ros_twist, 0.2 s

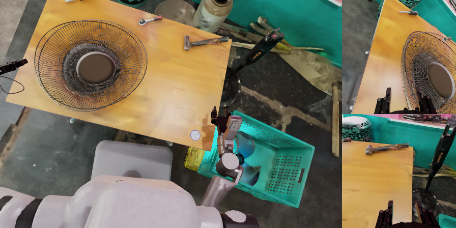R 384 -335 99, 90 1 -43, 2 -100 3, 44. L 449 498 119, 69 -39 -61, 4 -82 57, 47. Camera 154 26 1039, 19 -15 -97, 11 -98 17

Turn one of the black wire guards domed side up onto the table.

right_twist: {linear: {x: 0.166, y: 0.241, z: 0.043}, angular: {x: 0.95, y: 0.19, z: -0.21}}
right_gripper: {position: 0.044}
left_twist: {linear: {x: 0.000, y: 0.000, z: 0.000}, angular: {x: 0.00, y: 0.00, z: 0.00}}
left_gripper: {position: 0.046}
